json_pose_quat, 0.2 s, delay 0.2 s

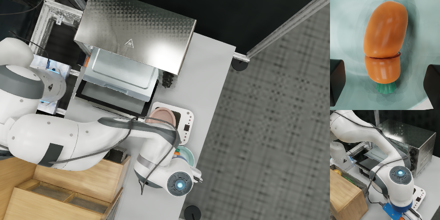R 655 -120 71, -1 3 -100, -99 17 2, 46. Camera 565 26 941, -1 4 -100, 95 31 0
{"arm": {"position": [0.655, -0.120, 0.071], "rotation": [0.006, -0.645, 0.764, 0.016], "gripper": 0.046}}

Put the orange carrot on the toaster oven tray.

{"arm": {"position": [0.657, -0.125, 0.046], "rotation": [0.001, -0.633, 0.774, 0.004], "gripper": 0.045}}
